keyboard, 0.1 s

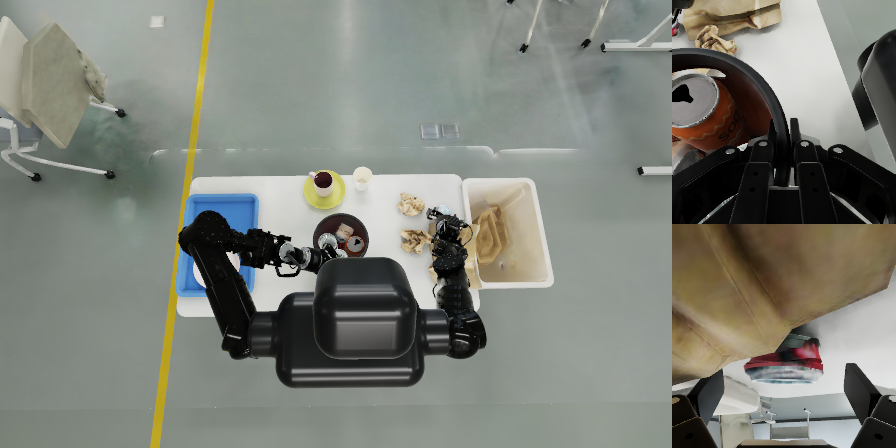R 458 1346 465, 24 73 64, -93 -1 36, 84. L 18 1142 199, 73 68 -5, -16 10 -98, 13. Camera 1375, 0 96 29, 100 0 0

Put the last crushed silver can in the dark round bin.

R> x41 L> x13
